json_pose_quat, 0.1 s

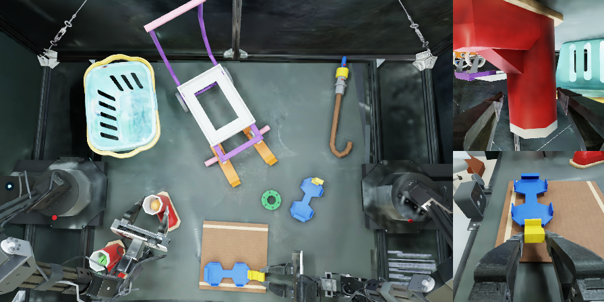R -223 -86 36, 1 96 -27, 100 -1 1, 22. L -33 211 84, 86 -28 -42, 31 95 0, 57. Camera 3 7 866, 15 2 -99, 1 -100 -1
{"right": {"position": [-0.223, -0.086, 0.036], "rotation": [0.423, -0.565, -0.564, -0.429], "gripper": 0.022}, "left": {"position": [-0.033, 0.211, 0.084], "rotation": [0.532, 0.131, 0.833, -0.083], "gripper": 0.057}}

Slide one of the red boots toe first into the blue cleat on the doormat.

{"right": {"gripper": 0.000}, "left": {"position": [-0.033, 0.211, 0.083], "gripper": 0.017}}
